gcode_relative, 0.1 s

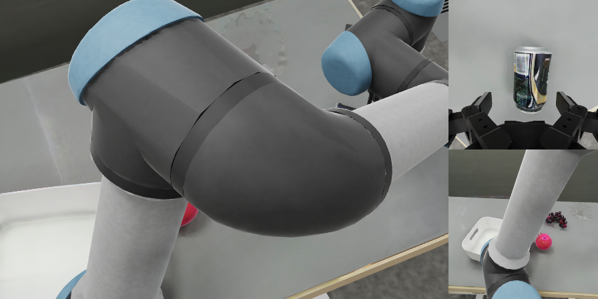R 202 -549 104, 0 -1 -100, 64 -77 1, 85. Camera -100 13 960, 40 -31 -86, -61 -79 0

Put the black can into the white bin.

G91 G1 X1.7 Y-1.5 Z-3.0 A0.0 B0.0 C-0.4 S84.9
